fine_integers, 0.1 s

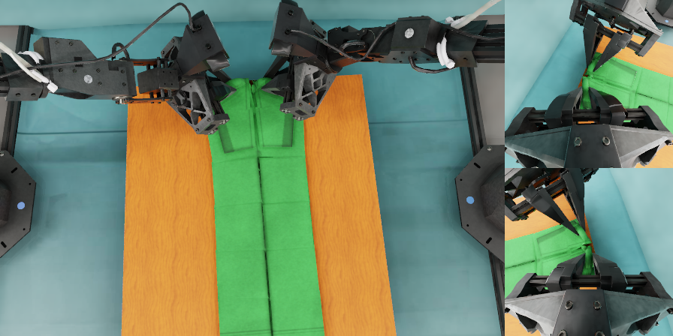R 199 -45 97, 11 68 -73, 98 -18 -1, 11. L 189 26 107, 30 -63 -71, -91 -40 -3, 12. Camera -148 -22 781, 28 1 -96, -1 -100 -1
19892,-4547,9705,-19522,-16279,-7682,1141,18904,2611,10724,21659,-14290,9101,1156

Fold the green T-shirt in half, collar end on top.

22052,-4001,11593,-19490,-15913,-8068,810,21077,2804,12245,21480,-13899,9176,768
